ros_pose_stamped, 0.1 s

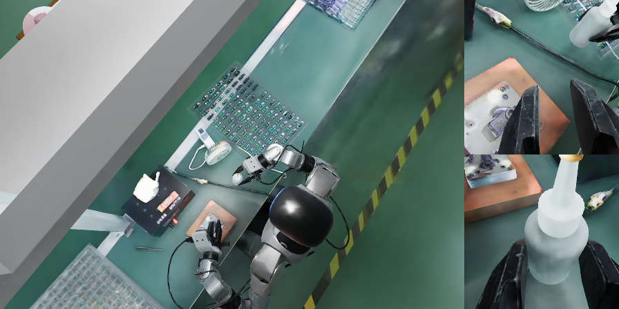R 222 -39 75, 35 83 -43, 92 -39 -1, 32. L 192 132 113, 45 -78 -44, -65 -62 44, 19. Camera 115 142 1213, 15 -21 -97, -81 -59 0
right_pose: {position: {x: 0.2222, y: -0.0394, z: 0.0747}, orientation: {x: -0.706, y: -0.466, z: -0.443, w: 0.297}}
right_gripper: {position: 0.0321}
left_pose: {position: {x: 0.1917, y: 0.1323, z: 0.1129}, orientation: {x: 0.817, y: -0.226, z: 0.378, w: 0.373}}
left_gripper: {position: 0.0191}

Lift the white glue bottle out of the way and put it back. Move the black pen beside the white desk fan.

right_pose: {position: {x: 0.2299, y: -0.0006, z: 0.0672}, orientation: {x: -0.708, y: -0.471, z: -0.438, w: 0.291}}
right_gripper: {position: 0.0219}
left_pose: {position: {x: 0.2064, y: 0.1947, z: 0.1240}, orientation: {x: 0.807, y: -0.264, z: 0.433, w: 0.304}}
left_gripper: {position: 0.0202}
